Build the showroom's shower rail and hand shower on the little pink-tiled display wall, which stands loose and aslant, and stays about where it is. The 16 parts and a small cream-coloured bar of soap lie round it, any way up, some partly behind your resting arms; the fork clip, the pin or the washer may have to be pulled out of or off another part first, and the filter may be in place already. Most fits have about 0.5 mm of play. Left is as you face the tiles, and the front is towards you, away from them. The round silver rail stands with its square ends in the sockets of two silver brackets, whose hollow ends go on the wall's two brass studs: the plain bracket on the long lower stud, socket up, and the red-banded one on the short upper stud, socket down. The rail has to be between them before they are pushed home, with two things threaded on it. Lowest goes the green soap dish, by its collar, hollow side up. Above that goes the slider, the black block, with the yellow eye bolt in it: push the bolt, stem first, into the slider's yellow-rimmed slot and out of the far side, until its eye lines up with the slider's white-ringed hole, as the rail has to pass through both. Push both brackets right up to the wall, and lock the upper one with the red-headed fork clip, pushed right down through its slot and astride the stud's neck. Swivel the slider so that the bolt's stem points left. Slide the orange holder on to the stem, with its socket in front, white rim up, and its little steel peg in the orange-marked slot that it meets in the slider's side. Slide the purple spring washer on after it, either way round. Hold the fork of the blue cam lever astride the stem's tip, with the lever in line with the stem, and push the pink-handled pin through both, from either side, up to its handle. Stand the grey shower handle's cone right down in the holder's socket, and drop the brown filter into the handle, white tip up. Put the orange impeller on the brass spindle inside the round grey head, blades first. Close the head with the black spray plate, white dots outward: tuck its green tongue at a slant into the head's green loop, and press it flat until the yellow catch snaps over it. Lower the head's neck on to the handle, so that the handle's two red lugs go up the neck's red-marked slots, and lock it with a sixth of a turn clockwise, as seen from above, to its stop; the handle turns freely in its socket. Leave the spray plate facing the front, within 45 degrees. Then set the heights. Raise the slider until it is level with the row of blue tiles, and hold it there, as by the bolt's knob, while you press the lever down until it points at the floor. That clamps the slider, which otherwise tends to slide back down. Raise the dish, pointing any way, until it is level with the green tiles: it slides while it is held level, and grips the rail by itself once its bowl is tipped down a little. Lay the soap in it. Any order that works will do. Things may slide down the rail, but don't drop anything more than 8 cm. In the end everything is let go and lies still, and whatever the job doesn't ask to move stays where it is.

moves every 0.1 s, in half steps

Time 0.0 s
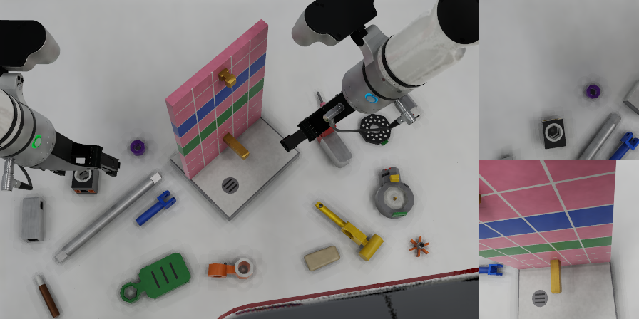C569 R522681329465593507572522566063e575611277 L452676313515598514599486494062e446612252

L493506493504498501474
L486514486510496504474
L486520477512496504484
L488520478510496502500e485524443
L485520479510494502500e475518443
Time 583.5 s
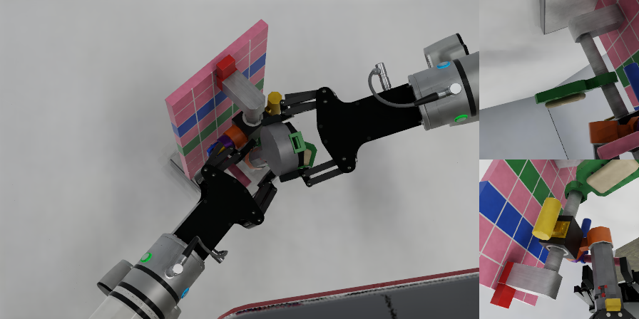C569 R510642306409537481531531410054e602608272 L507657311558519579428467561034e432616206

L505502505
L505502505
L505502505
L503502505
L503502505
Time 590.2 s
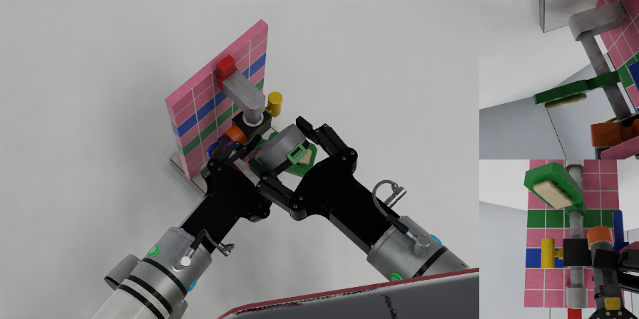C569 R510641308433518572427502432061e585612200 L509657312557519580427467560032e434617207

hold
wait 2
R508498491 L493498491
R515496482 L487496484
R520496477 L483496479
R519498483e530486491 L487498484
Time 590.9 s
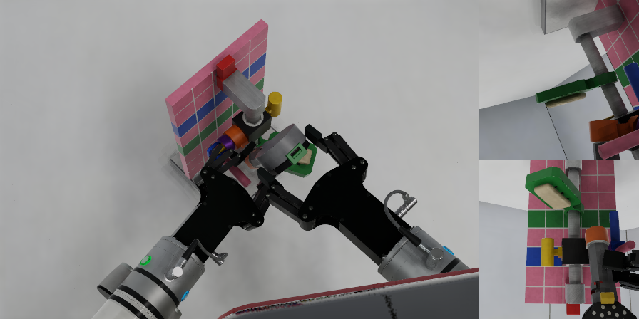C569 R513640305433517572427502432061e586609197 L507657310557519580427467560032e432615205

R519496485e534486493 L487496484
R519494481 L483494481
R522494479 L481494479
R517496485 L485498483
R518492489e523486494 L484494485
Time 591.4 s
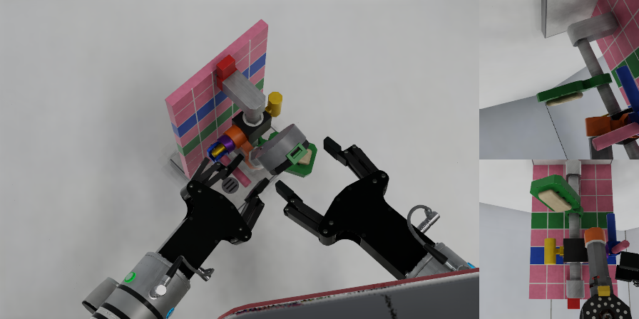C569 R517639301433518572427502432061e590606194 L503656305557519580427467560032e429613201

R522484491e531484495 L480492486
R524486492 L476492486
R521486493 L478494486
R519488493 L482494487
R513492494 L487496492
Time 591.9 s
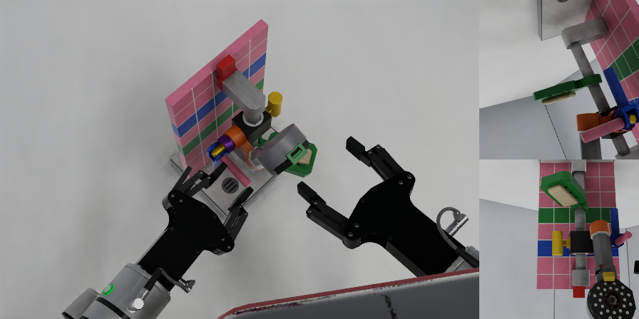C569 R522635300433518572427502432061e595602192 L499654302557519580427467560032e425610199

R511492496 L487496494
R511488498 L487494496
R514488500 L485494495
R514492500 L487494496
R510492500 L487494496
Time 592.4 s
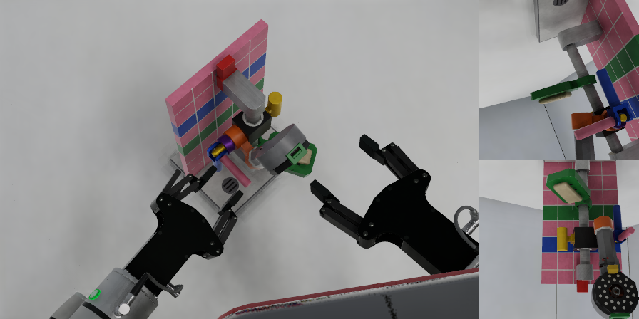C569 R525633299433518572427502432061e597600192 L496653301558519579427467561032e423608198

R508492499 L488494498
R510492500 L488496498
R510494500 L488496498
R508494499 L490496498
R506494499 L492496499
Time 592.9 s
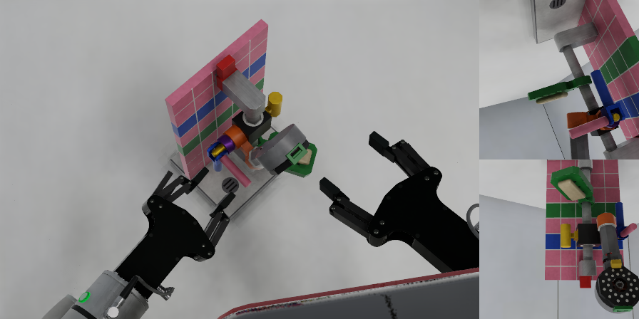C569 R527631299433518572427502432061e599599192 L494652300558519579427467561032e422606198

R504494499 L492496499
R504496499 L492496499
R506496501 L492496499
R506496501 L492496499
R504496501 L492496501
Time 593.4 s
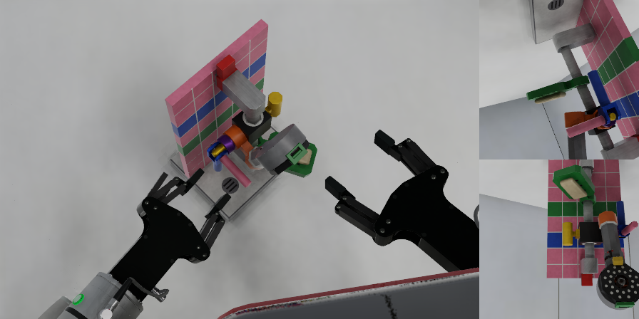C569 R528630299433518572427502432061e600598191 L493652300558520579427467561032e421605197

R504496499 L494496501
R504494499 L494496499
R504494499 L494496499
R504496501 L494498499
R504498501 L494496499
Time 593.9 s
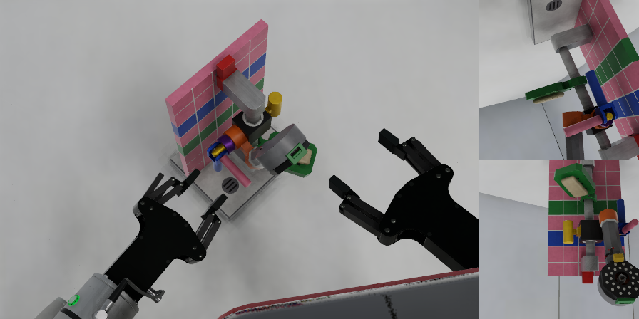C569 R529630299433518572427502432061e601598191 L492651300558519579427467561032e420605197

R504496501 L494496499
R504494501 L494496501
R504496501 L494498501
L496498501
hold
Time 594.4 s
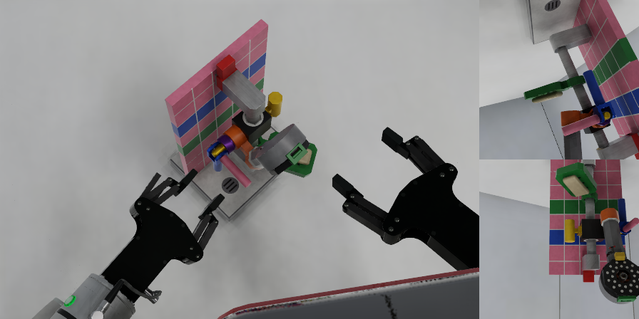C569 R529629299433518572427502432061e603597193 L491651299558519580427467560032e420604197

hold
hold
R502506500492486497472
R502516502487472496472
R501520504488464488481
R500522502486462487500
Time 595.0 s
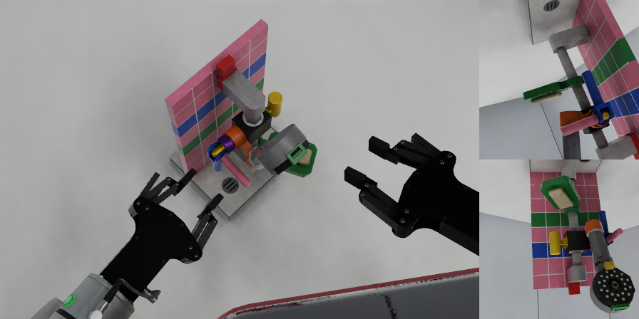C569 R529631300422526557440495420034e621595209 L491651300557519580427467560032e420604197

R501520504488462486500
R503520507486464487500
R503518509484466487500
R502518511484468485500
R502518512485468483500
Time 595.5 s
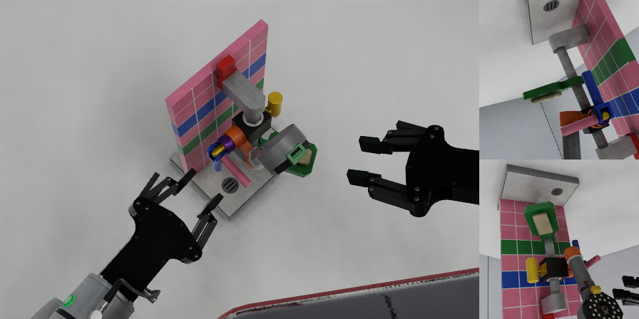C569 R530636302413541527465486407034e634586240 L491651300557519580427467560032e420604197

R502518514485468483500
R499520518483470481500
R498520522483472479500
R497508516492482487500
R497508516494488487500
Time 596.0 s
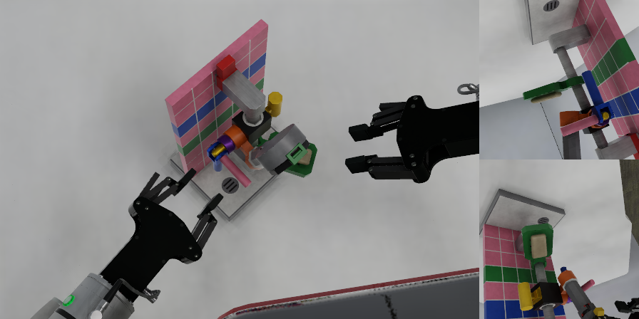C569 R529640305417555502482477404033e631579264 L491651300557519580427467560032e420604197

R498518514491486482500
R496514524493486481500
R492512523495490479500
R490516521500494478500
R492514523502494478500
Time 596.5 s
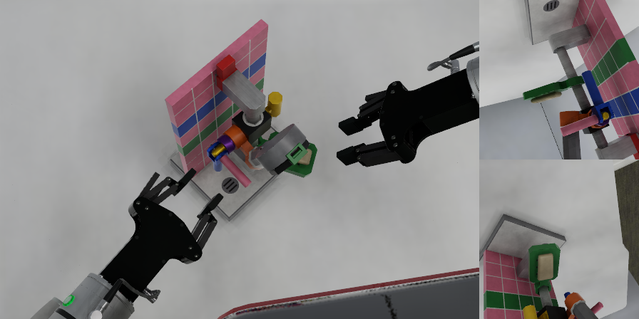C569 R528645310429570492485474405033e623574279 L491651300557519580427467560032e420604197

R495510517501496484500
R493508515502498486500
R494514511505500485500
R489510516507500483500
R490508512507500485500
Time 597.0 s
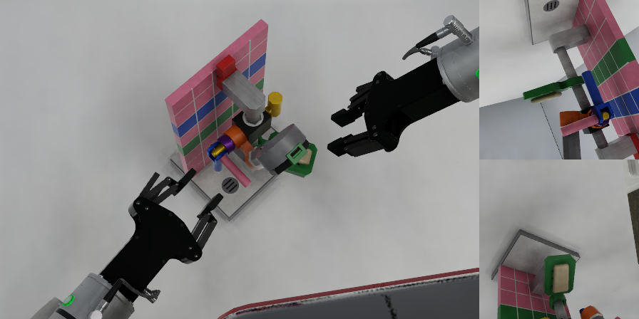C569 R527648314439579494481479404033e617568286 L491651300557519580427467560032e420604197

R492504511506500489500
R494506509506500489500
R494506509506502489500
R492506509506502489500
R495506507506502489500
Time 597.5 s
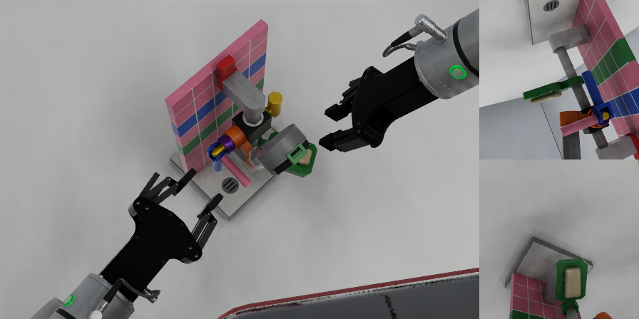C569 R525649316448585499477484404033e612564290 L491651300557519580427467560032e420604197

R493504507508500491500
R493504505505500493500e487498508
R495504505505500493500
R496504499
R496504499503500496500
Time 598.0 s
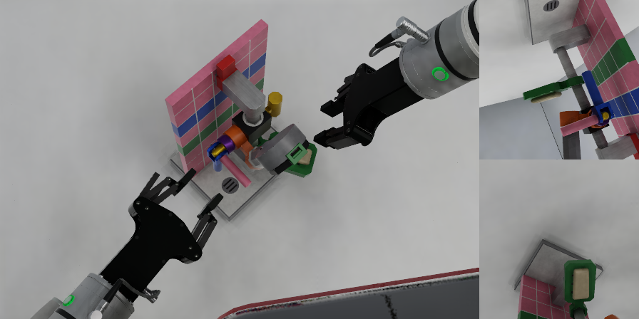C569 R524650317453588503475490404033e609562292 L491651300557519580427467560032e420604197

R496506501503502494500
R494504501505500495500
R491502503505500495500
R494504501503500494500
R494504501505500495500
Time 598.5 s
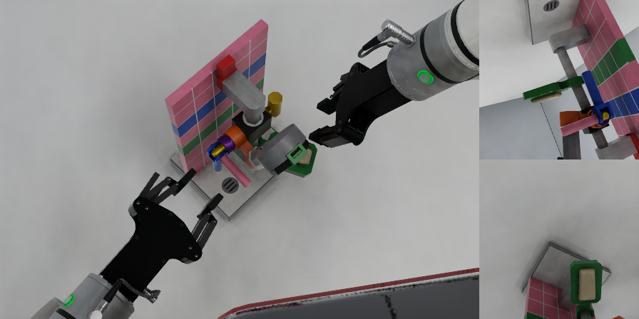C569 R523651318457590507472494404033e606561294 L491651300557519580427467560032e420604197

R496506499505502493500
R494504501505500495500
R492504501503500494500
R496506501503502492500
R496504499
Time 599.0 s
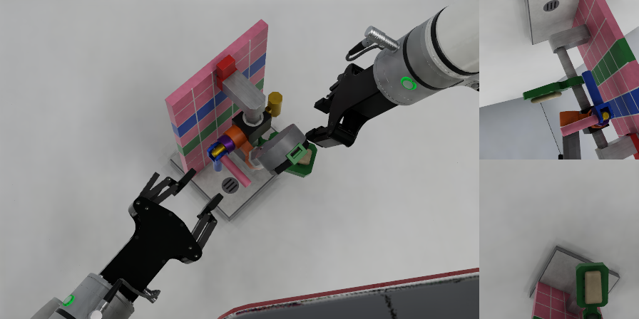C569 R522652319462592511470499405033e602559296 L491651300557519580427467560032e420604197

R498502498
hold
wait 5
R498512500
R496524499
R496530501
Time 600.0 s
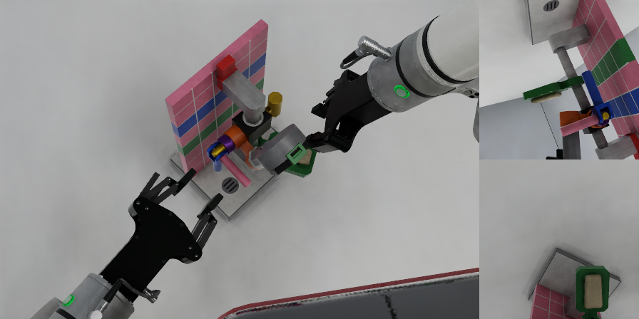C569 R522655318463592511471500404033e601561296 L491651300557519580427467560032e420604197

R498530502
R498530502
R496530501
R496526501500500502500
R496526501
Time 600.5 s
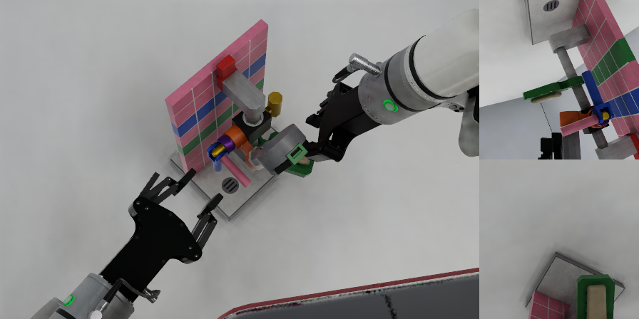C569 R521662318462592511471499404033e600566296 L491651300557519580427467560032e420604197

R495528503
R493528503
R494524501
R494522501
R495520503
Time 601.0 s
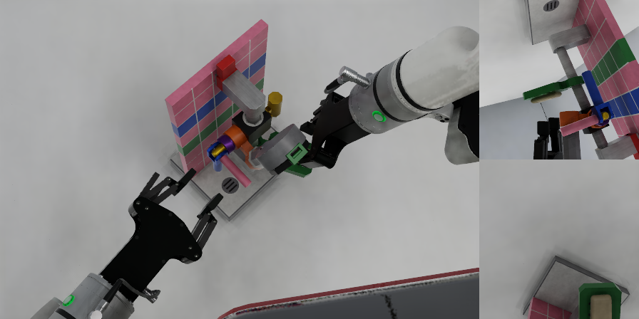C569 R520668319462592511471499404033e598570297 L491651300557519580427467560032e420604197

R495518503
R496518501500500500500
R496514501
R498512502
R497512504e499518496
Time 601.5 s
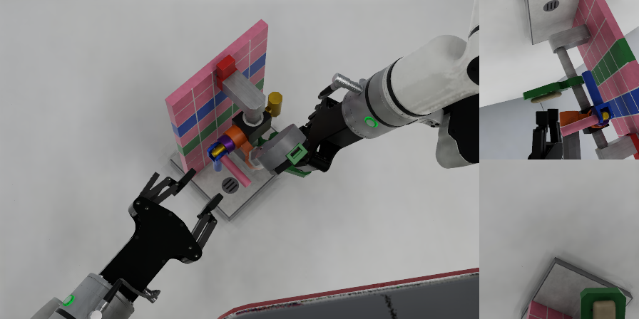C569 R519672319462592511472499404033e596573297 L491651300557519580427467560032e420604197

R495512503e498518498
R496510501
R498508502
R499508504
R499508504
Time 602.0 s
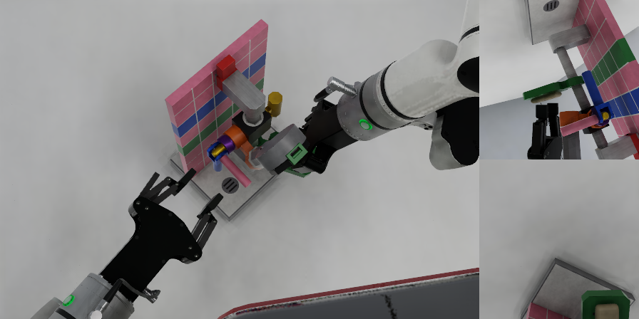C569 R518674319462592511472499404033e596575296 L491651300557519580427467560032e420604197

R498508502
R498506502
R498506502
R498506502
R498508502
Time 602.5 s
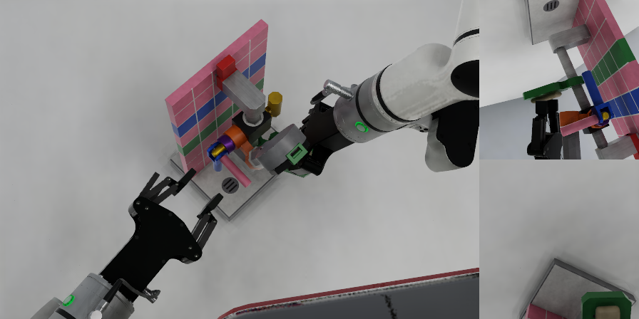C569 R517675319462592511472499404033e595576296 L491651300557519580427467560032e420604197

R499508504
R499506504
R498506502
R498506502
R498506502
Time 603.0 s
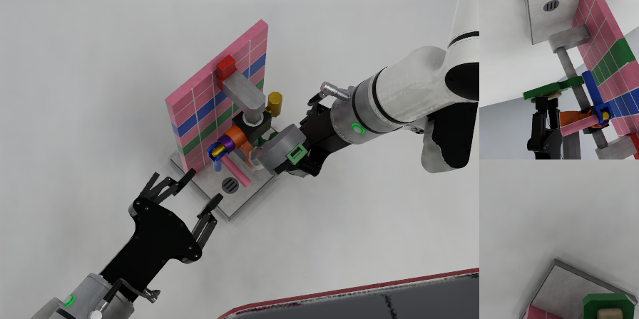C569 R517677320462592511472499404033e594577296 L491651300557519580427467560032e420604197

R500504502
hold
hold
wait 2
R500500502500500500467
R500500502500500500467
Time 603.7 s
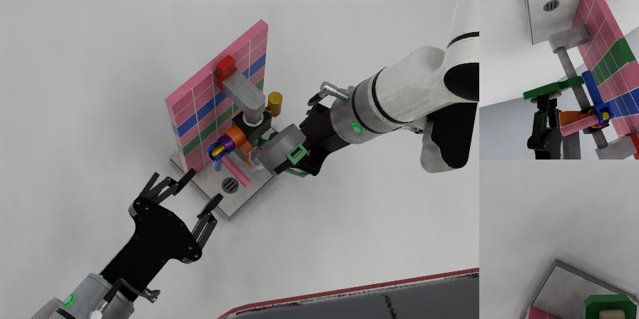C569 R517677320462592511471499404023e594577296 L491651300557519580427467560032e420604197

R500500500500500500477
R500500500500500500477
R500500500500500500477
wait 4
R500484498
R502470498
R514466500501500496490
R528472501
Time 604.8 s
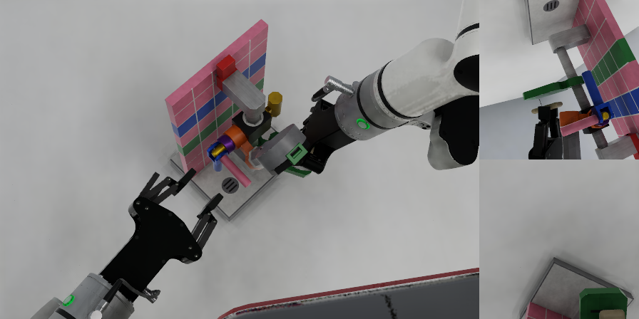C569 R518673319463592510471499404023e595574297 L491651300557519580427467560032e420604197

R531486497501500496490
R533498499499500496490
R533504495499500494490
R531504497
R529508497
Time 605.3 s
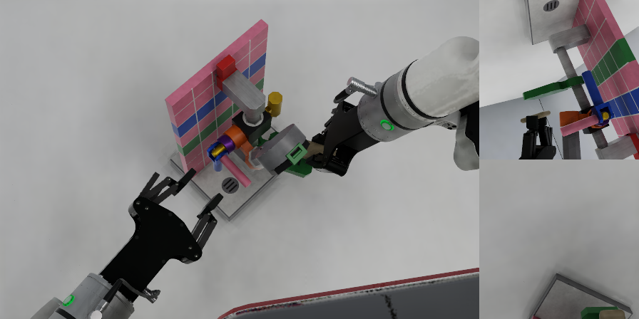C569 R525672318466594510472500404023e599572296 L491651300557519580427467560032e420604197

R529512499498500498490
R529516497
R529516499501502496490
R531516497
R525514496500500498490e516512490
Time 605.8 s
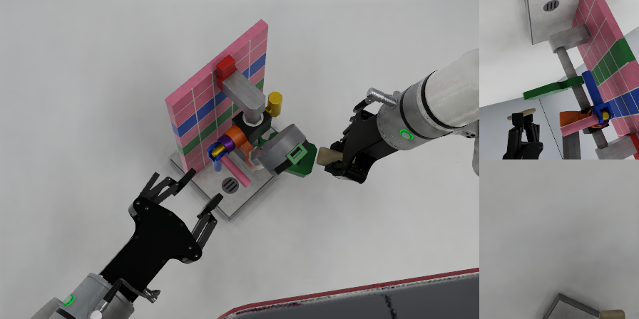C569 R531676316468594509472500404023e603573294 L491651300557519580427467560032e420604197

R523512498
R523514498498502498490
R523518498
R525522498499500496490
R525522498
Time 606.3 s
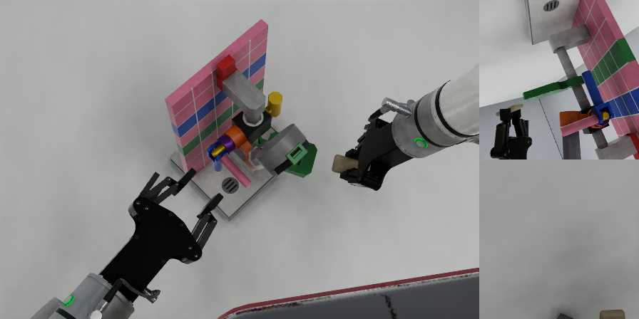C569 R537680316470595509472500404023e605575292 L491651300557519580427467560032e420604197

R521522495
R523522496500502498490
R523522496
R515516496
R515518496498500498490
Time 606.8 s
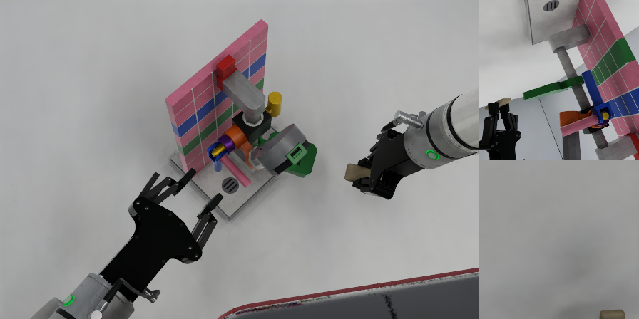C569 R542685314471595509472500404023e607578290 L491651300557519580427467560032e420604197

R514522498
R519524497e506524489
R519526495498502498490e506526487
R519526495
R517526495499500496490
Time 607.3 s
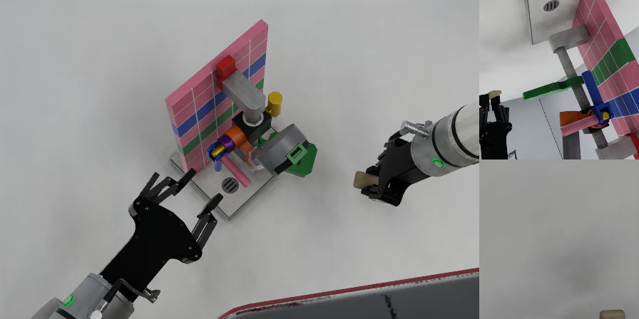C569 R546691314473596508471500404023e608582288 L491651300557519580427467560032e420604197

R517526497
R512518498
R511520498
R510524500
R511526496498500498490
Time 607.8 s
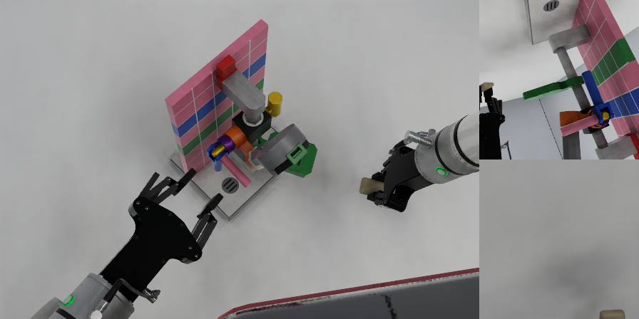C569 R549697313474596508472500404023e608585287 L491651300557519580427467560032e420604197

R511524498
R507522497e500524488
R509520497500502498490e500524486
R509518495
R507516497
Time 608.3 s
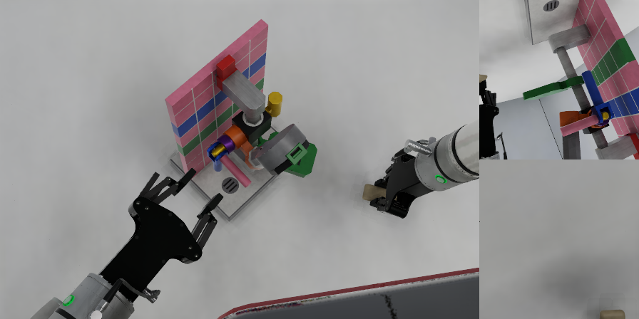C569 R551701313476597508471500404023e608589285 L491651300557519580427467560032e420604197

R504514501
R502514498
R502512498
R502512498
R502510500
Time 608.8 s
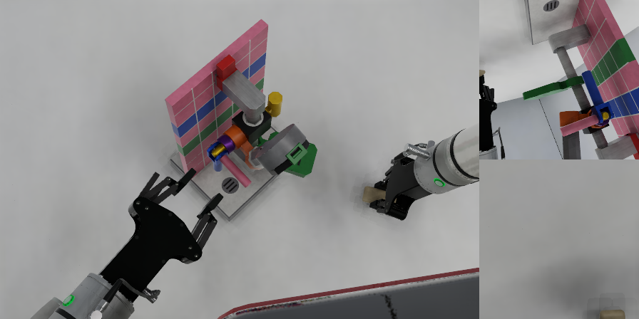C569 R551704313476597508471501404023e607591284 L491651300557519580427467560032e420604197

R500510498
R500508500
R500508500
R502508500
R500508498
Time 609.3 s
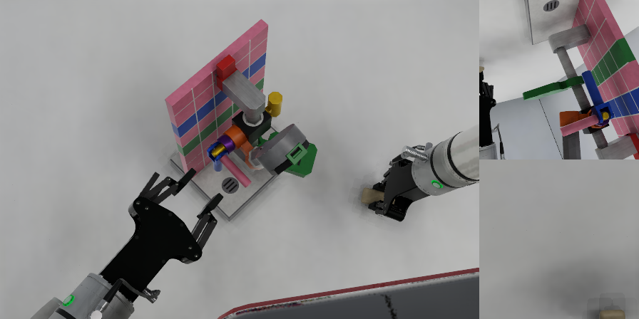C569 R551706313476597508471501404023e606592284 L491651300557519580427467560032e420604197

R502508498
R500506500
R502506500
R500508498
R502508498
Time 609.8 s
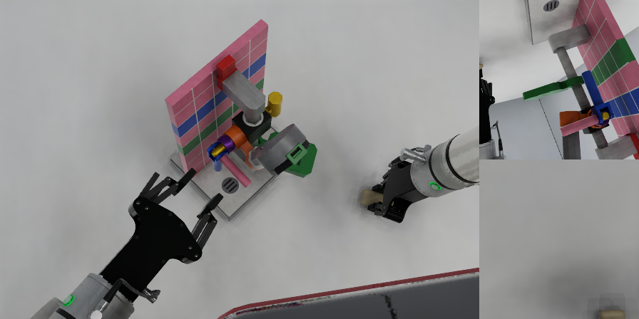C569 R551708313476597508471500404023e605593284 L491651300557519580427467560032e420604197

R502508498
R502506500
R500506500
hold
hold
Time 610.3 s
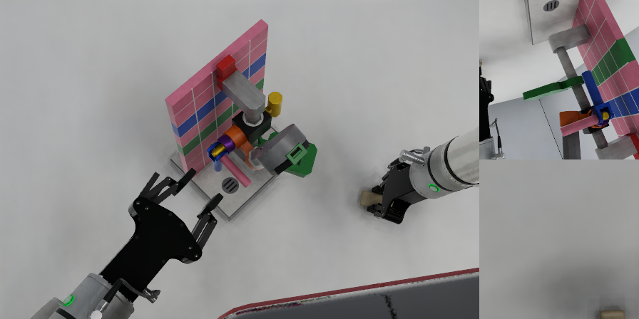C569 R551709313476597508471500404023e605594283 L491651300557519580427467560032e420604197

hold
hold
R500500500498500498514
R500500500498500498512
R500500500500500500509
hold
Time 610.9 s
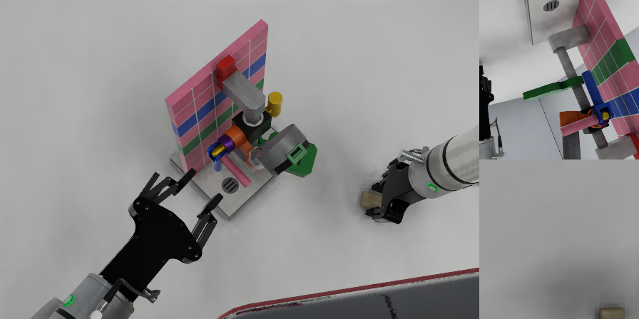C569 R551709313476597507471500404034e605594284 L491651300557519580427467560032e420604197

hold
hold
hold
R504478499
R509458497
R512452502
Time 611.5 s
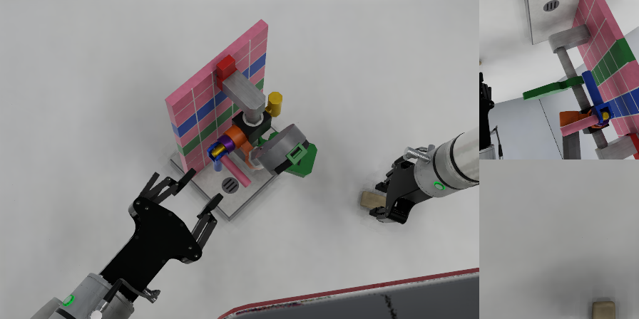C569 R552704312476597507471500404034e608590284 L491651300557519580427467560032e420604197

R512454504
R497430506501504506500
R487406508500508510500
R480396513502510512500e540456489
R475396514504512513500e537462486
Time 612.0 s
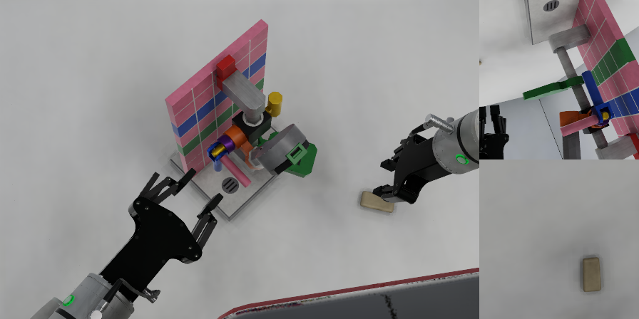C569 R548683313469595509465498406034e615580284 L491651300557519580427467560032e420604197

R468400511506512513500
R462402512506510513500
R450404518510512516500
R446406521510512516500
R440410520511512518500
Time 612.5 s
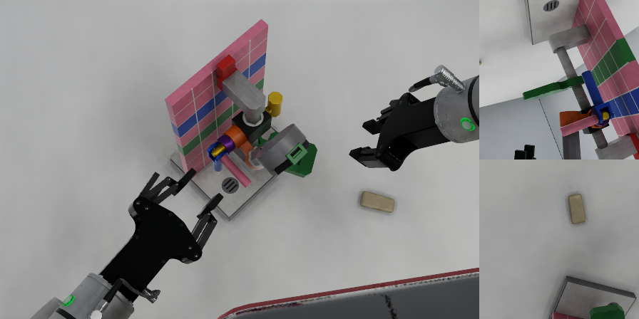C569 R535658317458588520454498411034e619572283 L491651300557519580427467560032e420604197

R435412524515514519500e498506500
R430420521517512519500e491524503
R424424518516514523500
R420428519518516525500
R415430520520516526500
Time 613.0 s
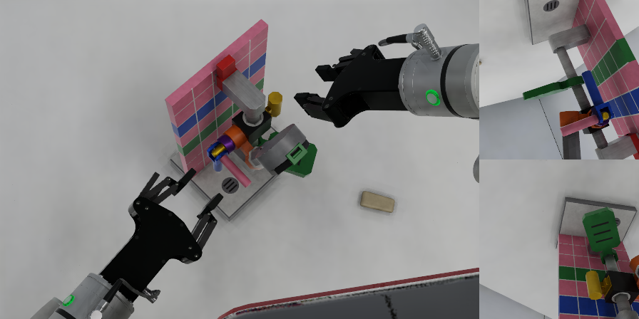C569 R518638324446574540440500420034e614578285 L491651300557519580427467560032e420604197

R416438518522516526500
R418442517522516526500
R423450513522516526500
R425456512520516526500e425598477
R455478503510508516500e451566480
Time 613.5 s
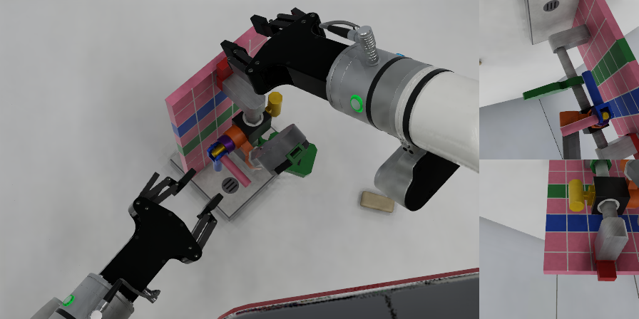C569 R500624330440552561429501429034e600596285 L491651300557519580427467560032e420604197

R483498495501502506500
hold
hold
hold
hold
R503512496
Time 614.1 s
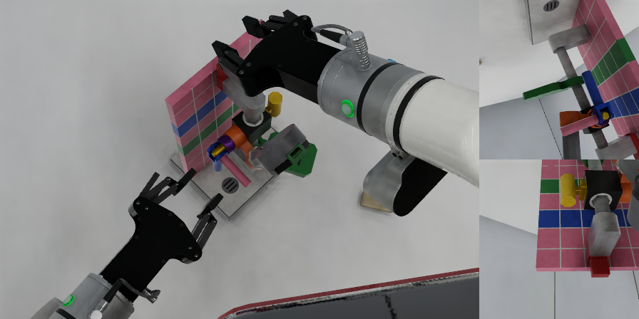C569 R499625329440551562429501430034e599599283 L491651300557519580427467560032e420604197

R505524495
R507530493
R507528493
R505526493
R505526495
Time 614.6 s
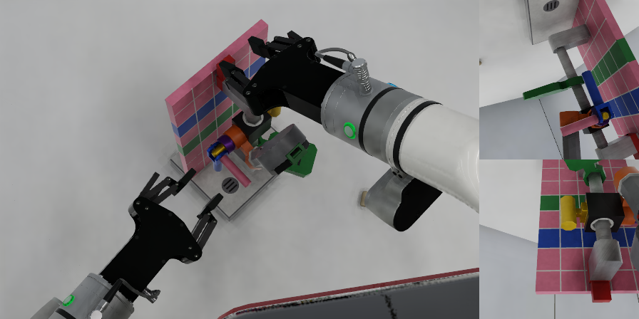C569 R500631328440551562429501430034e601603278 L491651300557519580427467560032e420604197

R503526496
R502526498e505522470
R502522498e505520472
R500518502
R495516503
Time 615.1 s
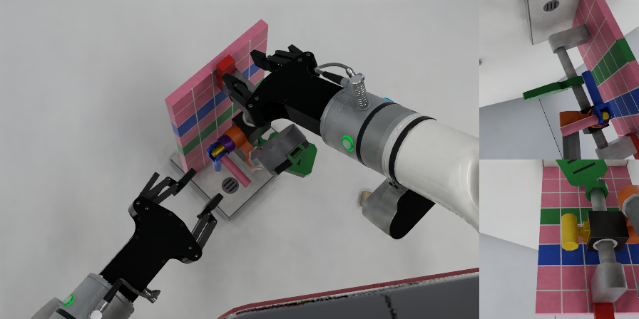C569 R501637328440551562428501430034e602607273 L491651300557519580427467560032e420604197

R493514505
R493514503
R495510503
R495508503
R493504507
